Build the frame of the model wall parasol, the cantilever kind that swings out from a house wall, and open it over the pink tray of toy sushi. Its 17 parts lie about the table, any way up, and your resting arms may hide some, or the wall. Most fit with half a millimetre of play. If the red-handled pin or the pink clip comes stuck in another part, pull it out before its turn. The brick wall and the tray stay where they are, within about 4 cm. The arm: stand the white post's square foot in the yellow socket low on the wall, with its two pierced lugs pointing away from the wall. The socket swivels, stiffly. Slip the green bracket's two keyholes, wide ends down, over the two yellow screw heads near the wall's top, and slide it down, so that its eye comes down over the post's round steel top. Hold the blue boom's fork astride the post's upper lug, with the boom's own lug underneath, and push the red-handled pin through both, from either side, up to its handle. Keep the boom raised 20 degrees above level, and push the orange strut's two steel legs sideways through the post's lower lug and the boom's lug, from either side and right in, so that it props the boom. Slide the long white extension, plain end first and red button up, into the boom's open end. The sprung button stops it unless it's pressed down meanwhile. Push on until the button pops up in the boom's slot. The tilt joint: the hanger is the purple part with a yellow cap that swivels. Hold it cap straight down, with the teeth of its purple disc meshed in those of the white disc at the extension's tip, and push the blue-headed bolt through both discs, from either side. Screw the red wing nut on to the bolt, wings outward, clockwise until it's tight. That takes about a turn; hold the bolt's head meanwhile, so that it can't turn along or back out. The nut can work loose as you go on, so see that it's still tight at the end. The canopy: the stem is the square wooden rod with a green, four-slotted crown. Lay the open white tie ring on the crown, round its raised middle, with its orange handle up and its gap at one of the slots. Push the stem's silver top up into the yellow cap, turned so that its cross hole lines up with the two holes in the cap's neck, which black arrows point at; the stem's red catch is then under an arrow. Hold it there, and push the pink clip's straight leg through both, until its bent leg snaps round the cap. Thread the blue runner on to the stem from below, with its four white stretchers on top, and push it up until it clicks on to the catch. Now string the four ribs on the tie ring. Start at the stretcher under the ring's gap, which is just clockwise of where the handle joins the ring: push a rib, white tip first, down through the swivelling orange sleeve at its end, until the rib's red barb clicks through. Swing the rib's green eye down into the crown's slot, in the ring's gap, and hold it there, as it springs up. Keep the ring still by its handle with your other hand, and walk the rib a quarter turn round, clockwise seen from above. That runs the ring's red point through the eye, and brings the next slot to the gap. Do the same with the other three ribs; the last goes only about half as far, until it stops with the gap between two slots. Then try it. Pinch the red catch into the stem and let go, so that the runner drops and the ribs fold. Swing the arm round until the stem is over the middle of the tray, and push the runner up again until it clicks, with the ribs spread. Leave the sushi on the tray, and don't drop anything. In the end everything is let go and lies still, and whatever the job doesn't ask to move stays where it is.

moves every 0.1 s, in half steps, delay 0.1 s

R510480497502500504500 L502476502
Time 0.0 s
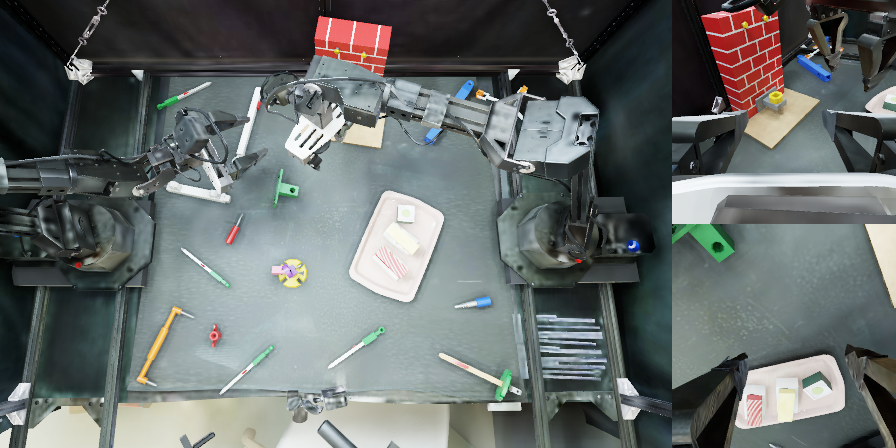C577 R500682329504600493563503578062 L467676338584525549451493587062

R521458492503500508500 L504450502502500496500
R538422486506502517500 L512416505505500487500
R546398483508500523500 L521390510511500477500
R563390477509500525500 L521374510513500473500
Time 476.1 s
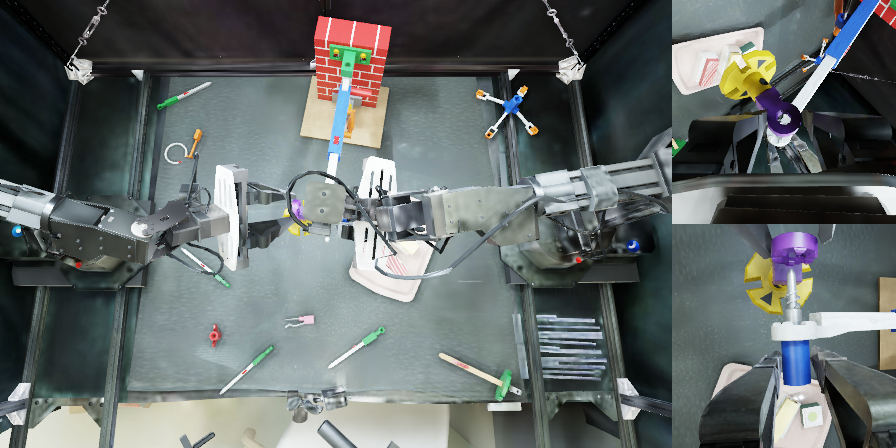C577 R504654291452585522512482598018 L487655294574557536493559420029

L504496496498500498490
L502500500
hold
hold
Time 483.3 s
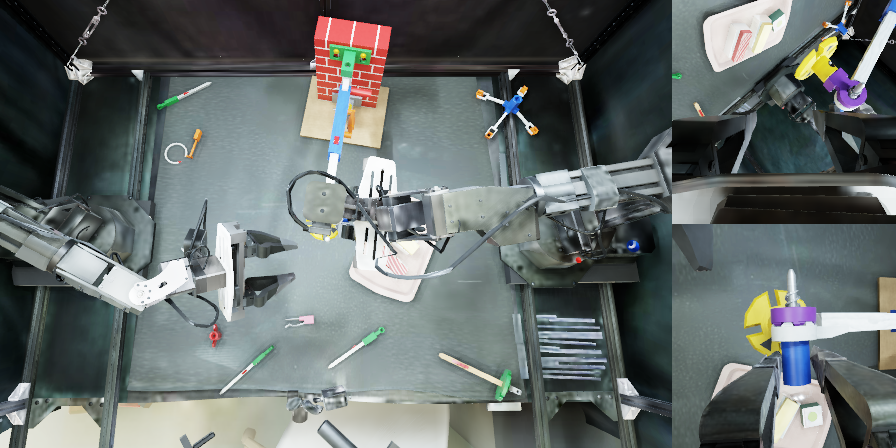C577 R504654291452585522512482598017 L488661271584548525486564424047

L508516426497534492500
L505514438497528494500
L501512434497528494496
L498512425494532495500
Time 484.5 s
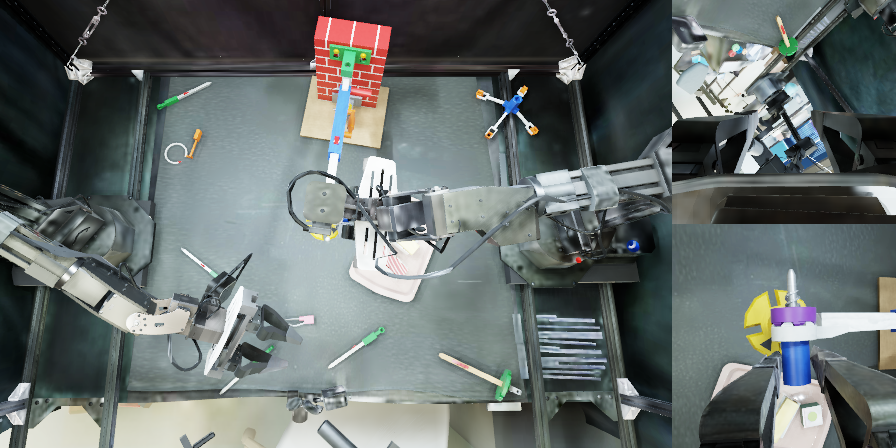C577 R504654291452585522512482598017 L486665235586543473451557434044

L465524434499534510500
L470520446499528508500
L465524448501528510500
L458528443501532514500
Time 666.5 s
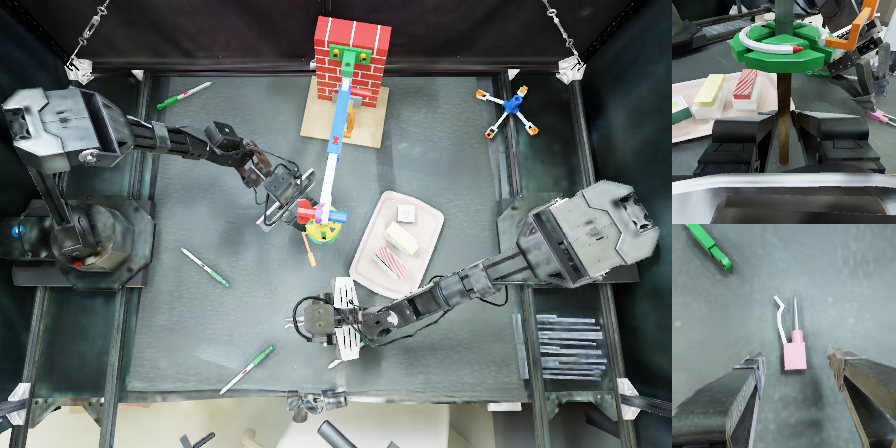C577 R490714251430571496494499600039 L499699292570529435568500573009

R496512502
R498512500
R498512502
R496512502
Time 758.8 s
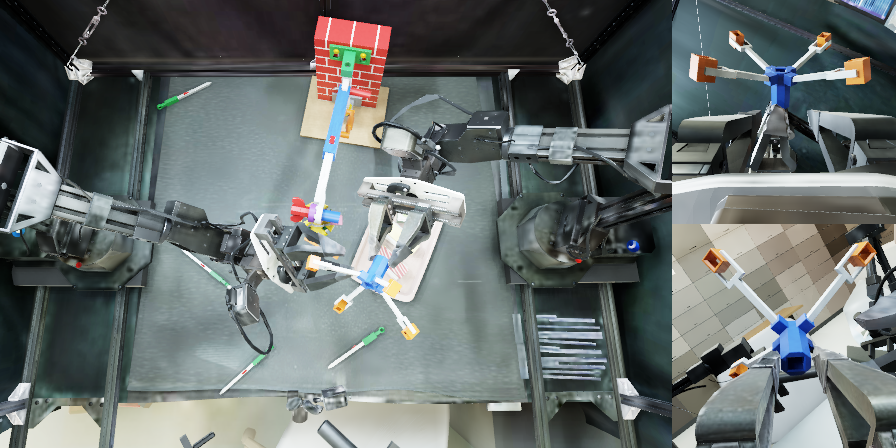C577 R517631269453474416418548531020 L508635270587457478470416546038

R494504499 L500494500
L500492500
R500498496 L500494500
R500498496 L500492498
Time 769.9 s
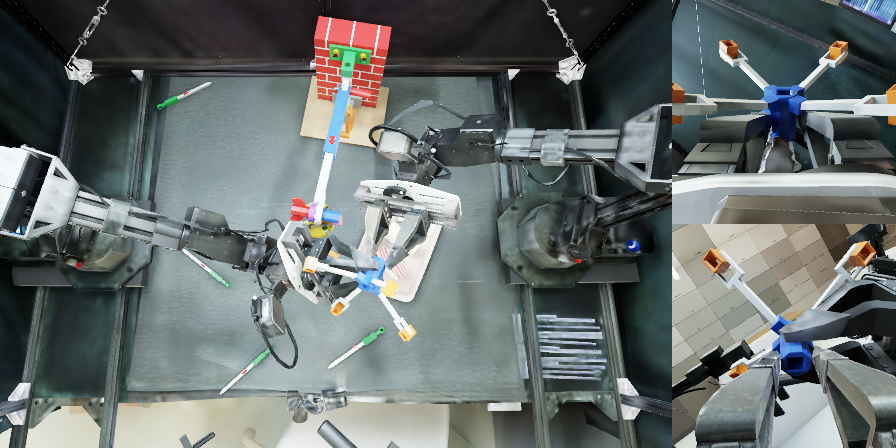C577 R516632268453472416418548530020 L518629266586455477469417547020

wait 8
R500500500500500500516
R500500500498500500516
R500500500500500500514
R500504498
R502504496
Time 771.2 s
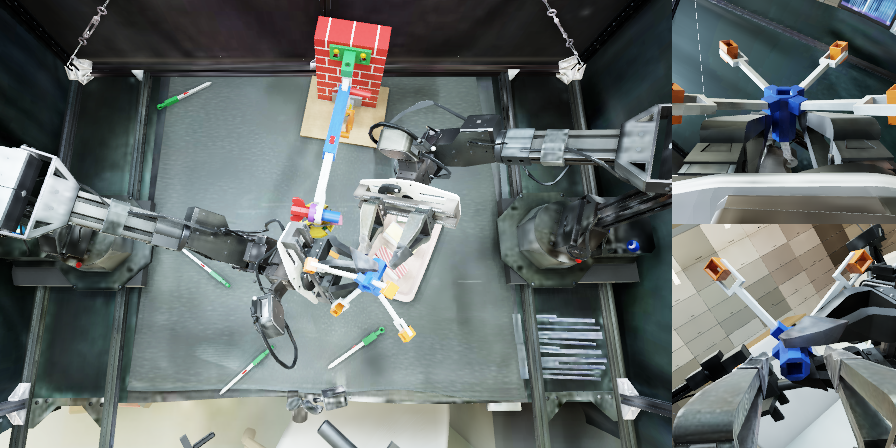C577 R516631269452471417418548530035 L518630266586455477470417547020

R502504496
R502504498
R502506498
R502504496
R502506498
R502506496
R502506498
R502506498
R502506496
R502504496
R502506498
R502506496
R502506496
R502504496
R502504498
R502504496
R502506496
R502504496
R502506496
R502506496
R502506496
R502506496
R502506496
R502506496
R502504496
R502506496
R502506496
R514510520500500500500
R524518543
R535524564
R541532571
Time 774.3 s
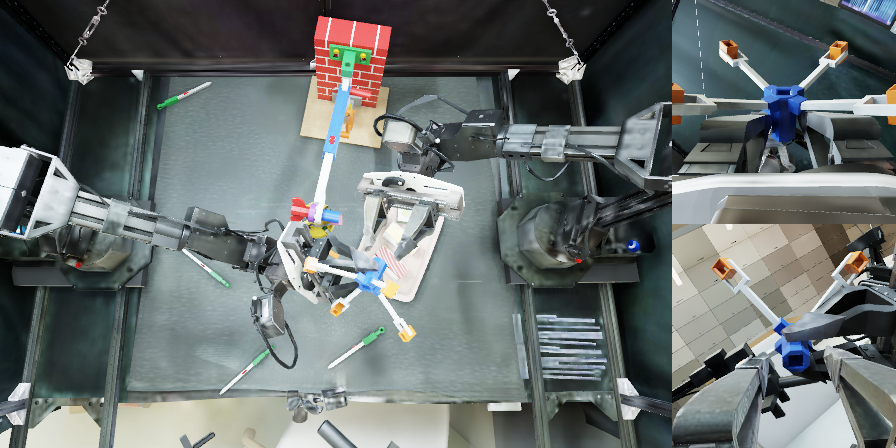C577 R519631275452470418417548530035 L518630266586455477470417547020

R531530552
R517522526 L493522491495504506490
R508518503 L482544482491510509490
R501526492505498492500 L473568473487516513490
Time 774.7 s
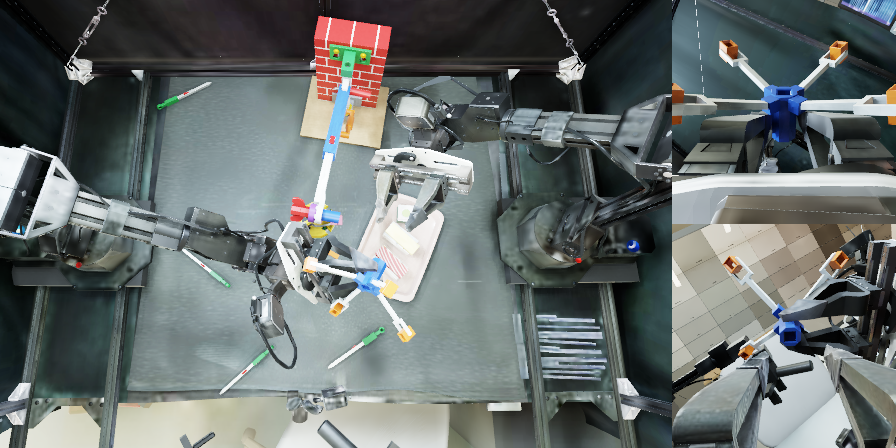C577 R522633282452470418418548531035 L516631265587456477472418550020

R493536489508500485500 L469582471486516517490
R491542491510500483500 L471580473488516517490
R489550487512500479506 L467578474488516517490
R487554487514500477506 L462582476486516519490
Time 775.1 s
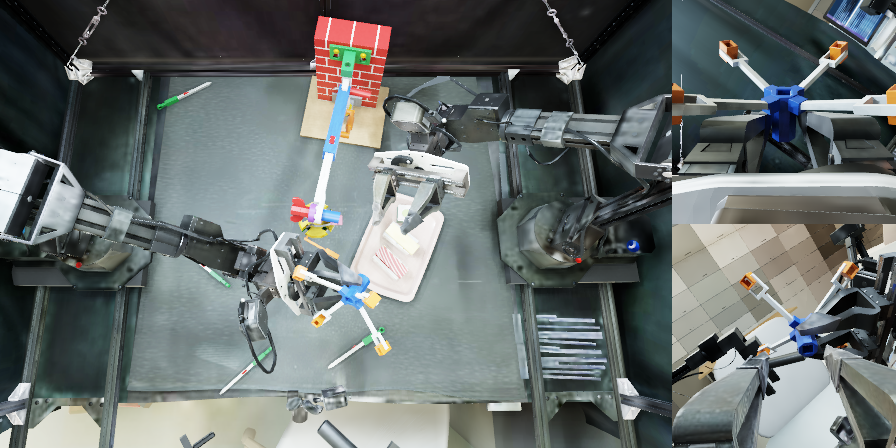C577 R521637281449476417421551534036 L512641261587460472482420558020

R487560487517502476500 L458584475486516521490
R487562489519502476500 L456584479486514521490
R489566491521504474500 L454586483484512522490
R489568491521504474500 L453586489484510522490
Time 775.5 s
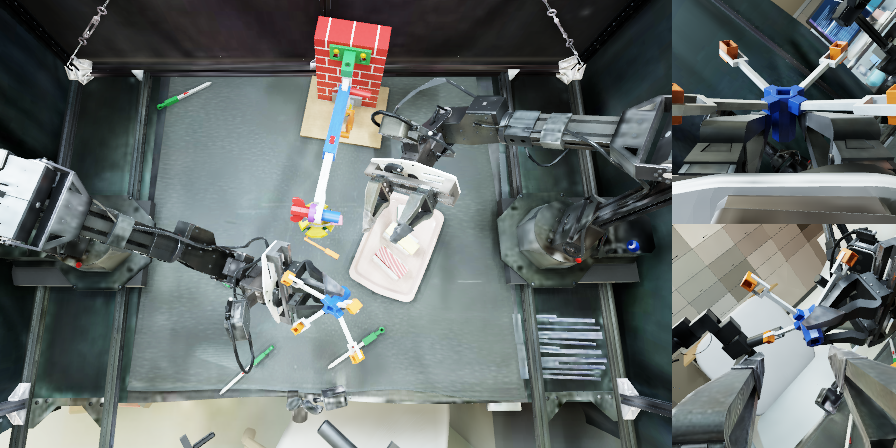C577 R518647280445493417430557542040 L505655258589467468496426567020

R490566495523504476506 L452588499485506525490
R494566495523504476506 L451584509485500527490
R494566499523504476500 L452584515485498527490
R494564503524504478500 L455582525487492527490
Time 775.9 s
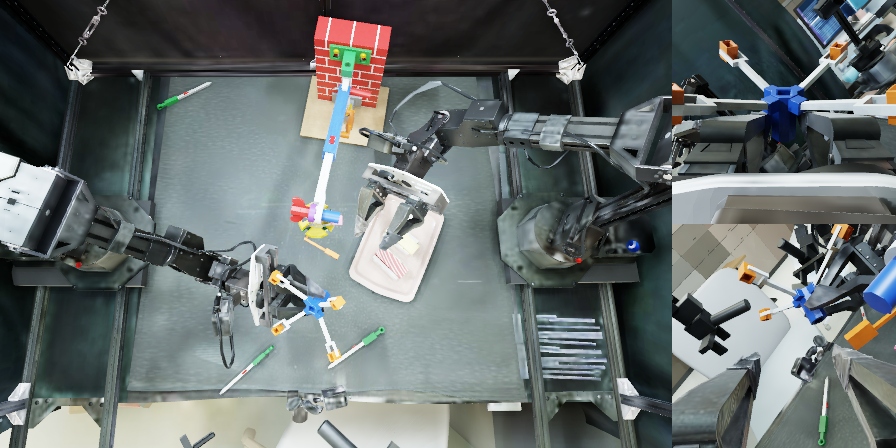C577 R516658281442512420440560552045 L497668259592476470507433574020

R496564504526506479500 L456582534489488527490
R495560508526506481500 L458578540489486525490
R495562513528508481500 L459576546491482523490
R496562518530508483500 L458574554495478524490
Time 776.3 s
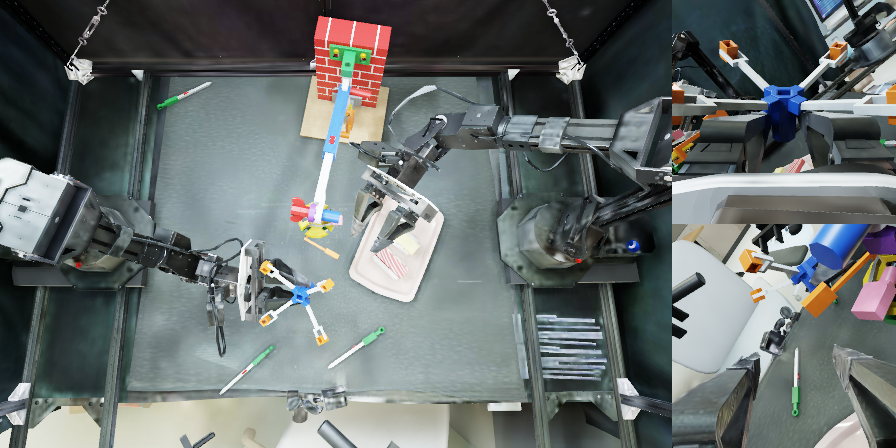C577 R514668283441531425450559564045 L491679266597486479508440579020

R498552518526506487500 L463560544498482522490
R495552526530508485500 L465552545498482520490
R494558534536510484500 L465554549498482520490
R493562544540514484500 L462554552498480520490
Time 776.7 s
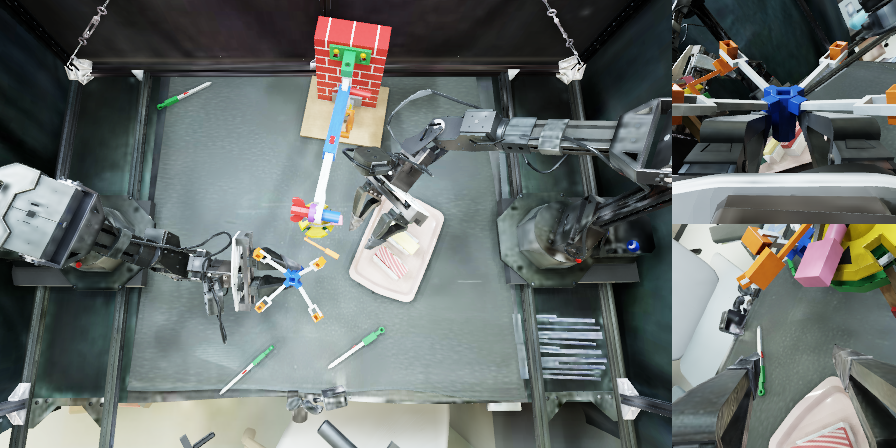C577 R513679287440549436460551576045 L487687274600495492504442581020

R491556551544514487500 L460556556498478520490
R491546551541514490500 L457554560496478520490
R491536549539512494500 L455552560494478519490
R491524545532510497500 L457552562486480517490
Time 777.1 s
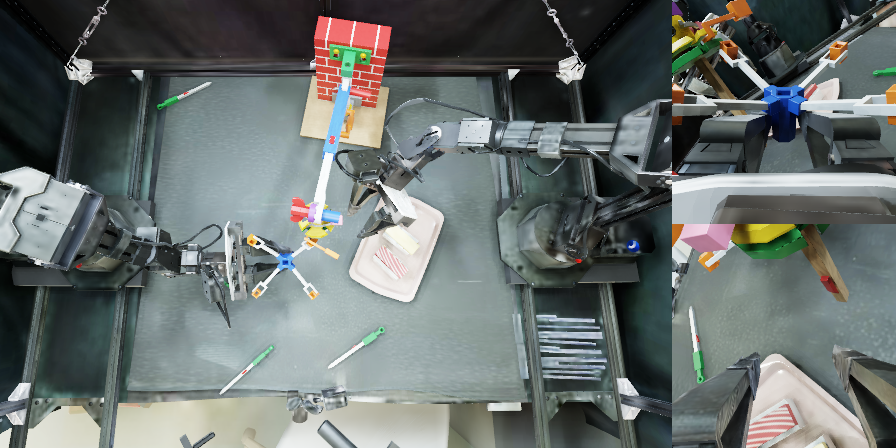C577 R512687295440564453470537588045 L482693282600503503499445583020

R492518539528508499500 L461552564480480516490
R495506524518504500500 L472546555471486511490
R497500510510500501500 L483540542465492508490
R498494502506498501500 L495532526461500504490
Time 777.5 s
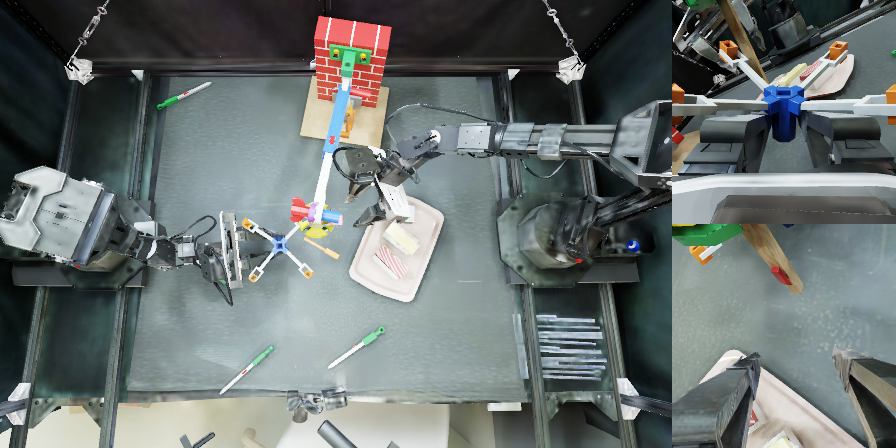C577 R511691301439571465475525594045 L479700291599510511494461592020

R498494500 L502528514462506502490
R498494500 L509526509460508500490
R498494500 L513524507460508500490
R498496500 L521530506466506500490
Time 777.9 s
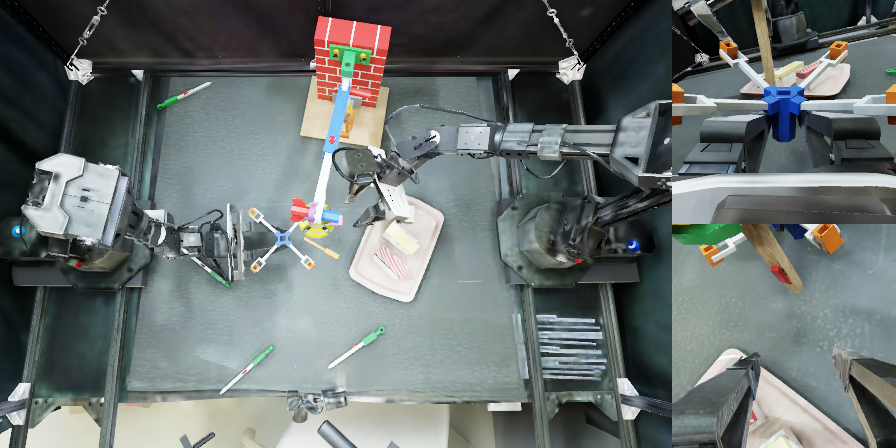C577 R511691301439571465475525594045 L481703293599510504497486599020

R498494500 L523532507474504499490
R498494500 L522530504482504500490
R500494500 L516526502490504503490
R498496500 L513524505
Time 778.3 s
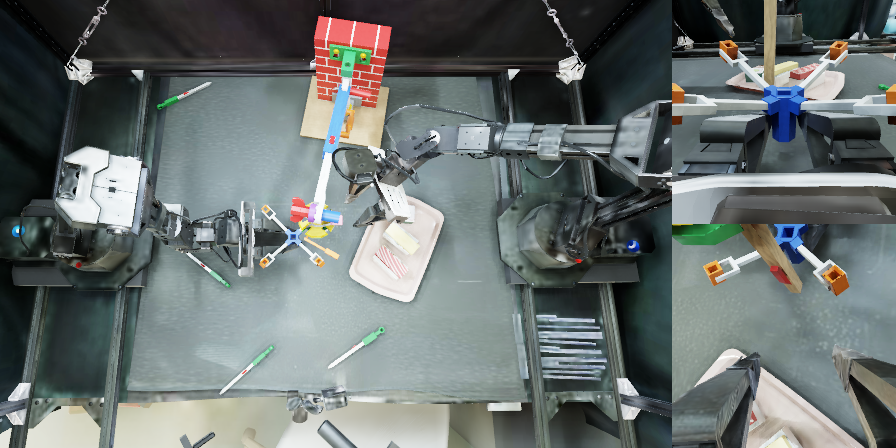C577 R511691301439571465475525594045 L486706293600509500500499600020

R498494500 L510524505
R498494498 L508522505
R498494500 L505522507
R500496500 L506522505
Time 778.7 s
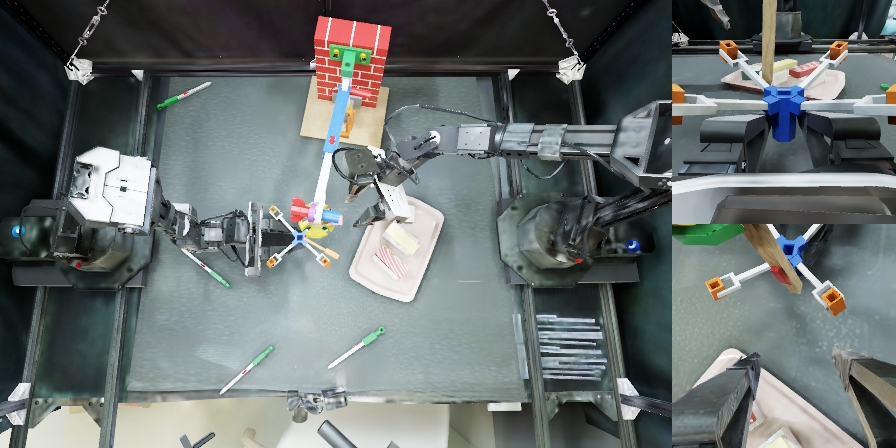C577 R511691301439571465475524594045 L488709293600509500500500600020

R500494500 L505520507
R498494500 L499516506
L495514506
L493510505
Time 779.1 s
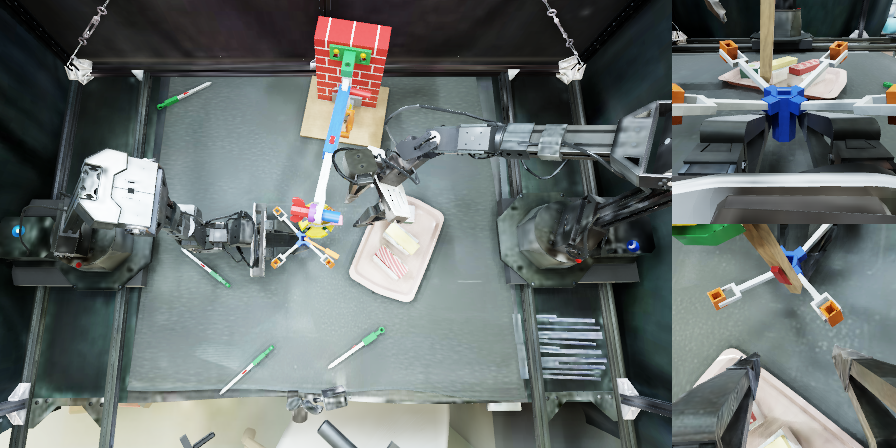C577 R511691301439571465475524594045 L490710293600510499501500600020

L493510505
R498496500 L493510505
L493508505
L493510505
L493508505
L493508507
L491510505
L493508505
L493508505
L493508505
L493510505
L493508505
L493508505
L493510505
L493508505
L493508507
L493508505
L493508505
L491510505
L493510505
L493510505
L491510505
L497512508
L501518514
L501516514
L498518516499498506490
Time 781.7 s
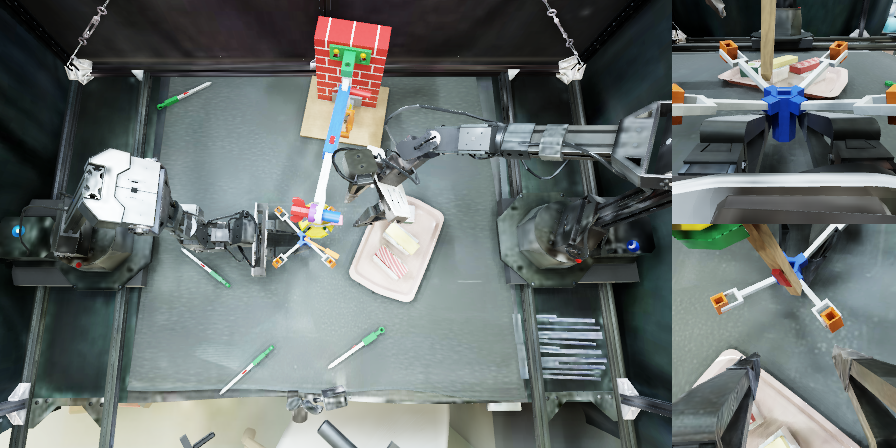C577 R511690301439571466474523594045 L491711293600510500500500600020

L500520516501498508490
L501518512501500506490
L502514514
L505512511
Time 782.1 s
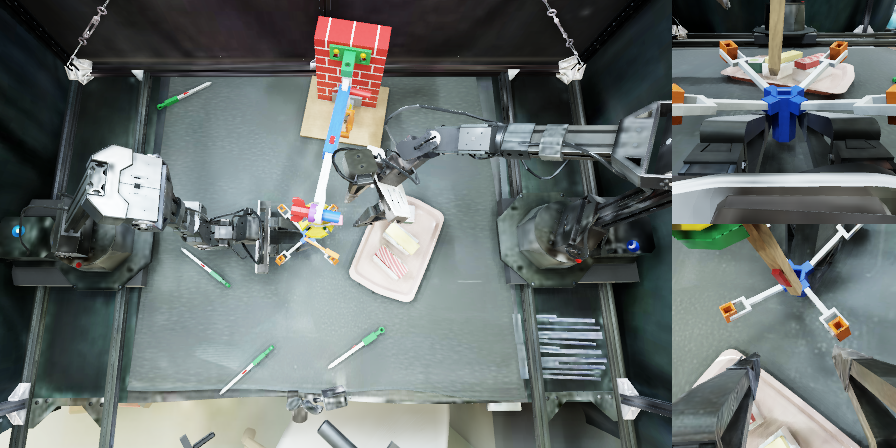C577 R511690301439571466474523594045 L492712295599511500500500600020

L505512511
L505512511
L507512509
L505510509
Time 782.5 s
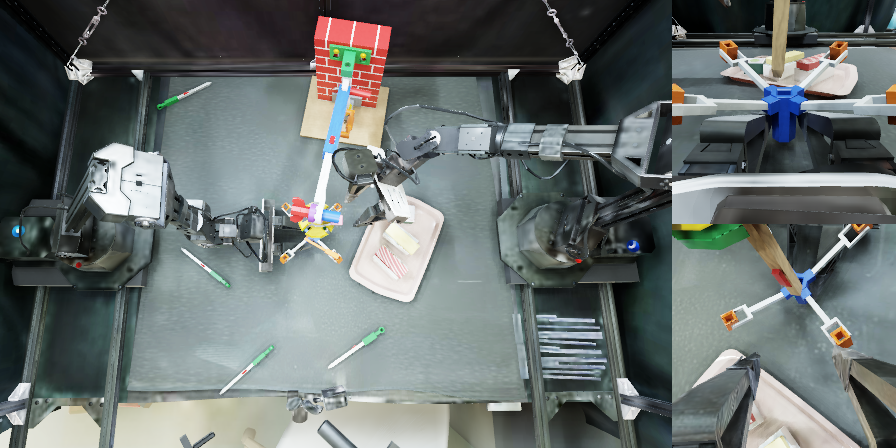C577 R511690301439571466474523594045 L494712296599511500500500600020

L507510511
L509510511
L507508511
L501510508
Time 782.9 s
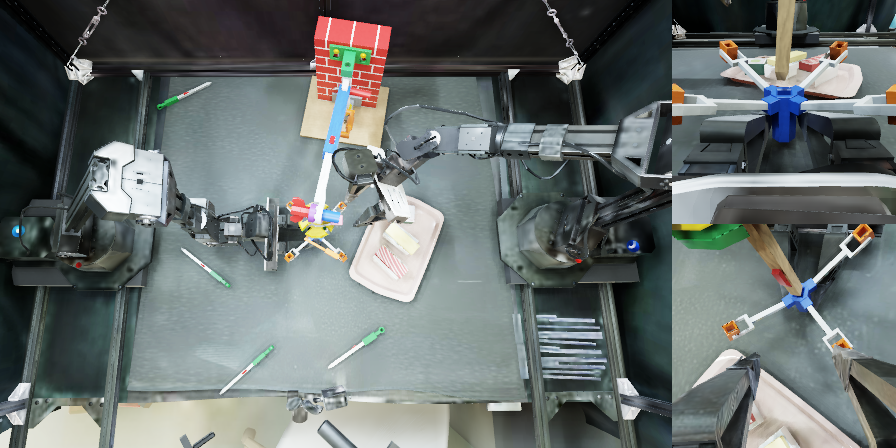C577 R511690301439571466474523594045 L497713296599511500500500600020

L497508506
L496506504
L498500500498500502490
L500496500
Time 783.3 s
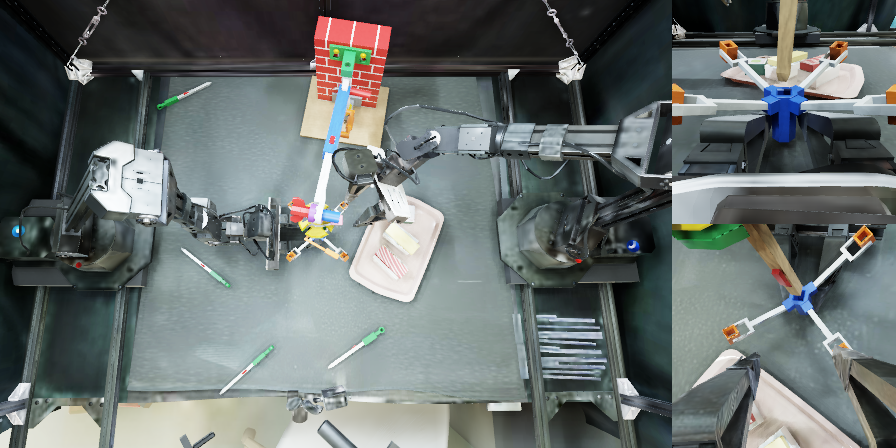C577 R511690301439571466474523594045 L497713296599512500500500600020

L498496498
L498494500
L498496500
L498496500
L498496500
L498496500
L498496500
L498496500
L498496500
L498496500
L498494500
L498496500
L498496500
L498496500
L498496500
L498496500
L498496500
L496498500
L498494498
L498496500
L498494498
L498496500
L498496500
L498494500
L498496498
L494494499
L490492499500500502490
L490490499
